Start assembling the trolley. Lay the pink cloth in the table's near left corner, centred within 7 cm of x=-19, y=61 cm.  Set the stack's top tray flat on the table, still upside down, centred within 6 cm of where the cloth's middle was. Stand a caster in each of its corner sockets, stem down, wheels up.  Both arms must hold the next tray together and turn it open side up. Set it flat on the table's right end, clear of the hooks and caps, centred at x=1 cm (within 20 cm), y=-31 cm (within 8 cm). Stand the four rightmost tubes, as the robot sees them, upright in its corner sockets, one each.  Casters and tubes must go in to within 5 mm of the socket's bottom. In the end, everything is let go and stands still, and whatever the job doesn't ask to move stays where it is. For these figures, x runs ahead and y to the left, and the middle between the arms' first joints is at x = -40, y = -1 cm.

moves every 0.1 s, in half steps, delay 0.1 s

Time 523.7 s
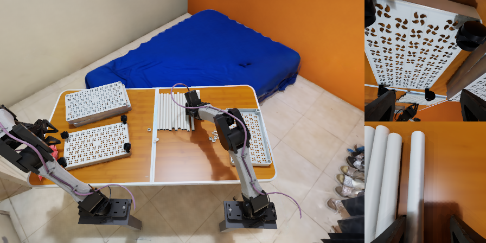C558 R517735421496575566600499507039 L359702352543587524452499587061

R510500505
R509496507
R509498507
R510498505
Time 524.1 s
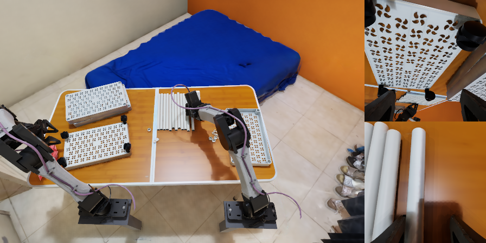C558 R517736421496575566600499507039 L359702352543587524452499587061

R510498505
R508498505
R504498502
hold
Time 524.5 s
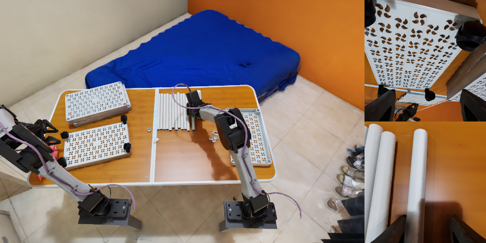C558 R518736421496575566600499507039 L359702352543587524452499587061

R496498500
R496498500
hold
hold
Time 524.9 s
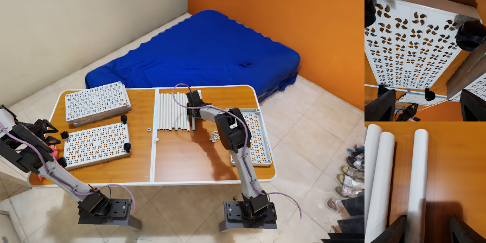C558 R518736421496575566600500507039 L359702352543587524452499587061

hold
R498498500500500500461
R498498500500500500461
R500498500500500500485
R500498500500500500486
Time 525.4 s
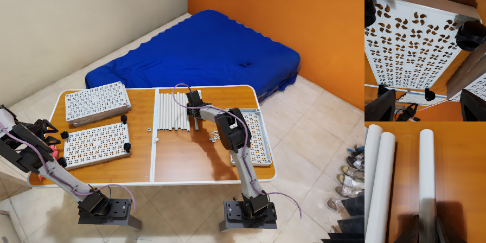C558 R518736421495575566600500507015 L359702352543587524452499587061

R500498500500500500486
R500498500500500500487
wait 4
R505458490494502501490
R512420481488506503490
R520412480485512511490
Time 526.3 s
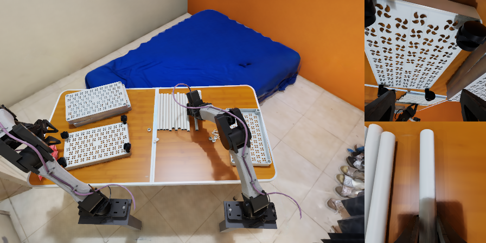C558 R518735421496576565600500507015 L359702352543587524452499587061

R527408489488518517490
R532414499494522523490
R536426502495524526490
R544436501493530529490
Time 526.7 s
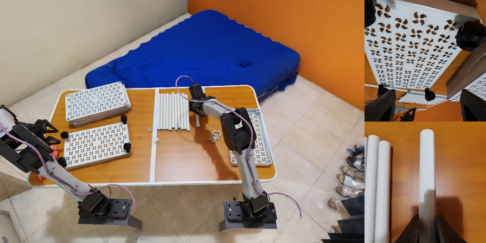C558 R522727419496581559600505500015 L359702352543587524452499587061

R552436499492534535490
R558434500490540537490
R562434498490542539490
R561438496488544539490
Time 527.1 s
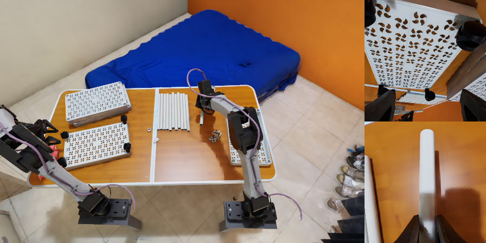C558 R531724418494584554597518482015 L359702352543587524452499587061

R557438494488544539490
R553438493488544537490
R553436493488544537490
R555436494488544537490
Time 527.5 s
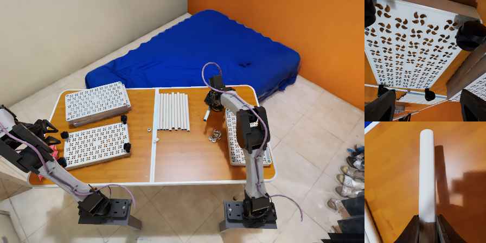C558 R542721417492588547586530459015 L359702352543587524452499587061

R555436494488546535490
R555438492488546535490
R553440491488546535490
R553440489488546535490
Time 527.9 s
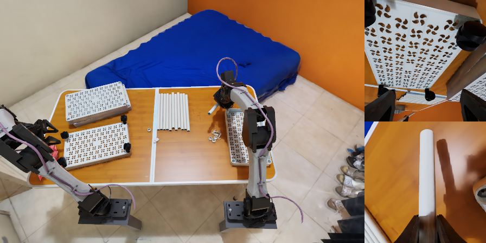C558 R552717416489590542569537438015 L359702352543587524452499587061

R553440489489546533490
R553440489489546533490
R551442489489546533490
R549444489487546533490
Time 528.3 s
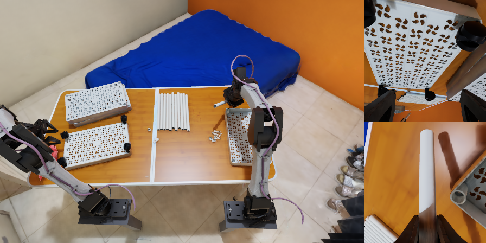C558 R561714415485591538547540421015 L359702352543587524452499587061

R550448487487546533490
R550454487485546533490
R550466483481546532490
R550472483481546532490
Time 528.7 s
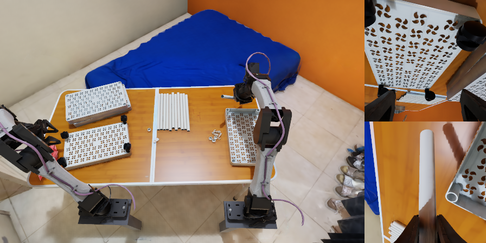C558 R570707415481591537521541411015 L359702352543587524452499587061

R548482483479546532490
R546498479474546534490
R546502479472546535490
R546500479472546535490
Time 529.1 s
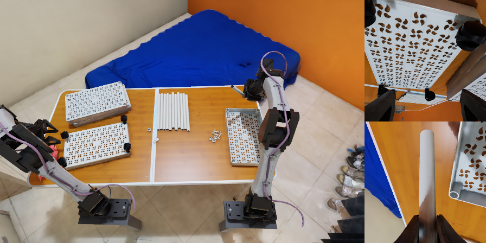C558 R580701415477590537495537407015 L359702352543587524452499587061

R546496479472546535490
R544492484476544534490
R537494488481538530490
R527498489483530524490
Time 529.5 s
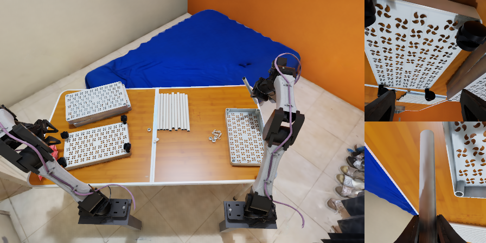C558 R589698415472589536469527409015 L359702352543587524452499587061

R517514488486522521490
R509524489486516515490
R505530488489512513490
R505536488489510511490
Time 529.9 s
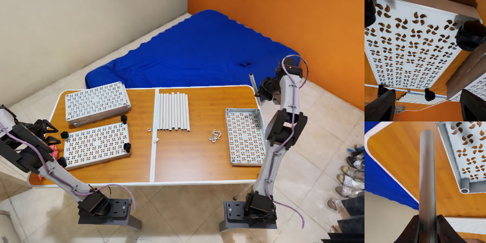C558 R593697415470588537458522412015 L359702352543587524452499587061

R507538491489508509490
R511530495493508507490
R510526497495508508490
R508528497493506507490
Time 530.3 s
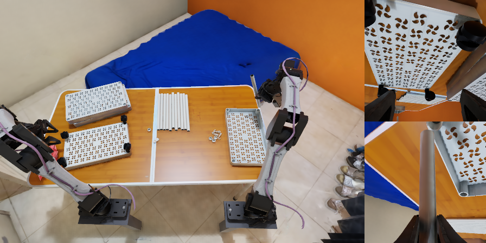C558 R594701414469588536454519413015 L359702352543587524452499587061

R505522494493504507490
R502516496495504506490
R500514498495502506490
R498512498496502504490
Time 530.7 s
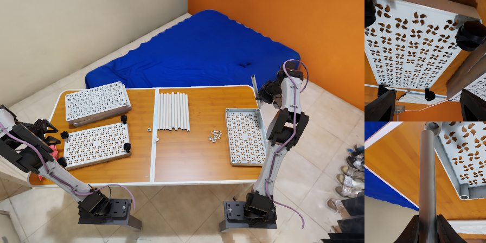C558 R595702414468588535453517414015 L359702352543587524452499587061

R498512496496502504490
R498512496496502504490
R498512496496502504490
R498512496
R500510496
R500506496
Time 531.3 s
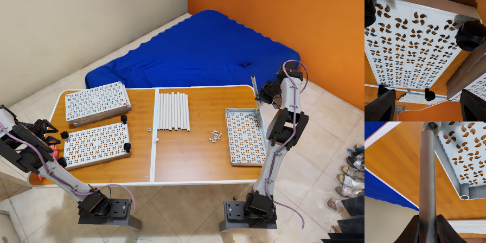C558 R595703414468588535452516414015 L359702352543587524452499587061

R500502496
R498502496
R498502496
hold
hold
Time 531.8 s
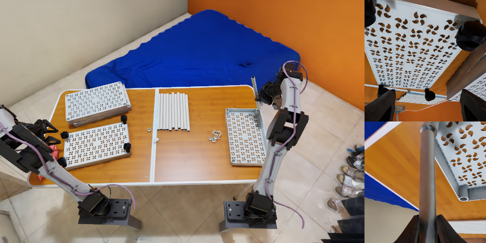C558 R595704413467588534452515414015 L359702352543587524452499587061

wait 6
R500496500
hold
hold
hold
R502498500
R502500502
R502504502
R502506502
R502506502
R504504502
R504500504
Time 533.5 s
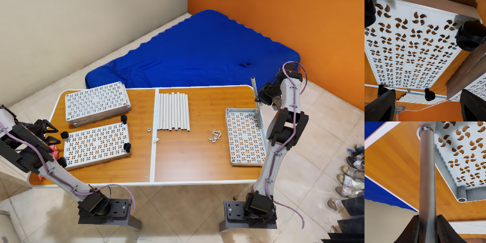C558 R595705413467589533451514414015 L359702352543587524452499587061

R504500504
R504500504
R502498504
R502496504
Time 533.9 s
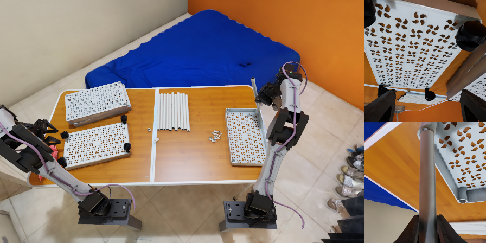C558 R595706413467588533451514414015 L359702352543587524452499587061

R502496502
hold
hold
hold
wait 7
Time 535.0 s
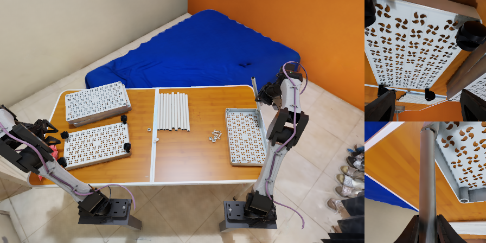C558 R596705413467588534451515414015 L359702352543587524452499587061

hold
hold
R498504500
R500506500
R500506500
R500506500
R500506500
R500504500
R498504500
R500504500
R500504500
R498504500
R500504500
R500504500
R500504500
R500504500
R498504500
R500504500
R500504500
R500504500
R500504500
R500504500
R500504500
hold
R500504498
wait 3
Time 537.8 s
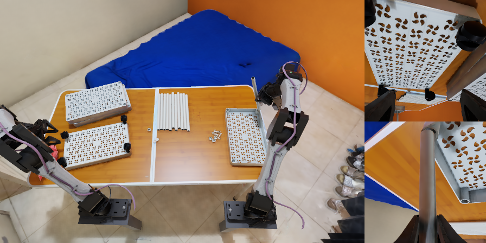C558 R596706414467588534451515414015 L359702352543587524452499587061

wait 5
R500498500
R500500500
hold
hold
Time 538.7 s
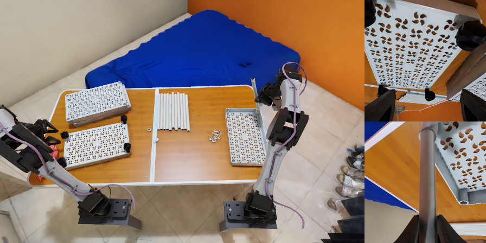C558 R596707413467588533451514414015 L359702352543587524452499587061

R500496500
R500496500
R500496500
R500494500
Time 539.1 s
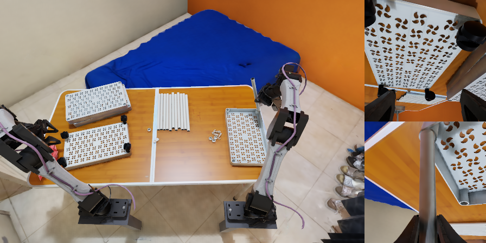C558 R596707414467588534451515414015 L359702352543587524452499587061

R500494500
R500494500
R500494500
R500494500
R500494500
R500494500
R500494500
R500494500
R500494500
R502494500
R502494502
R502494502
R502494502
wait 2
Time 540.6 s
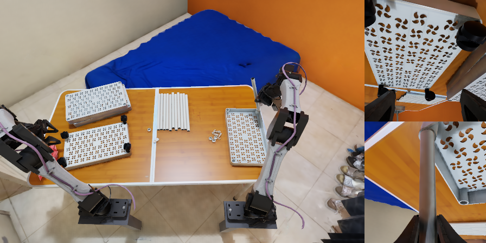C558 R596707413467588533451514414015 L359702352543587524452499587061

hold
R500500500
R500500500
hold
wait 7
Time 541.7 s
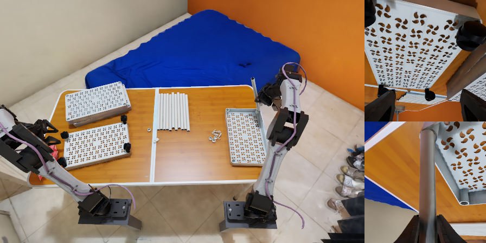C558 R596707413467588534451515414015 L359702352543587524452499587061

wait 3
R498504500
R496504498
R496506498
R496508498
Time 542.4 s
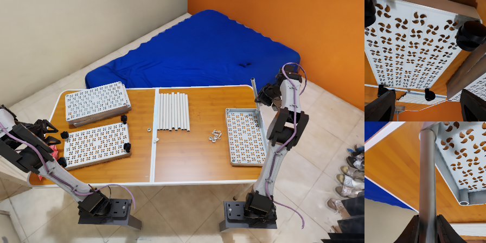C558 R596707413467588534451515414015 L359702352543587524452499587061

R496510498
R494510497
R496510498
R496510498
